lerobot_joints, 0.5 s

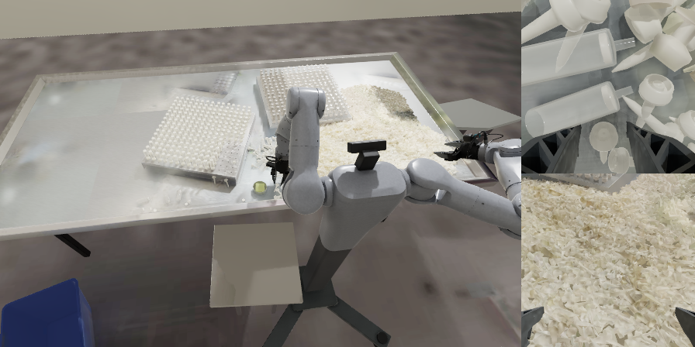R joints -5 40 -3 -98 60 10 62, 255 -508 202, 71 38 -59, 48 -88 1, 82. L joints 142 98 -91 -106 -147 37 -17, 286 205 16, -29 18 -94, -53 -85 1, 29. Camera -447 395 1103, 59 -9 -80, -13 -99 1
{"right_j1.pos": -5.0, "right_j2.pos": 40.0, "right_j3.pos": -3.3, "right_j4.pos": -97.5, "right_j5.pos": 60.5, "right_j6.pos": 9.8, "right_j7.pos": 62.4, "right_grip.pos": 99, "left_j1.pos": 141.8, "left_j2.pos": 98.0, "left_j3.pos": -90.7, "left_j4.pos": -106.1, "left_j5.pos": -147.3, "left_j6.pos": 37.2, "left_j7.pos": -16.6, "left_grip.pos": 35}

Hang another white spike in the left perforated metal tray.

{"right_j1.pos": -5.0, "right_j2.pos": 40.0, "right_j3.pos": -3.3, "right_j4.pos": -97.5, "right_j5.pos": 60.5, "right_j6.pos": 9.8, "right_j7.pos": 62.4, "right_grip.pos": 99, "left_j1.pos": 141.9, "left_j2.pos": 97.9, "left_j3.pos": -90.7, "left_j4.pos": -105.8, "left_j5.pos": -147.2, "left_j6.pos": 37.3, "left_j7.pos": -16.7, "left_grip.pos": 11}
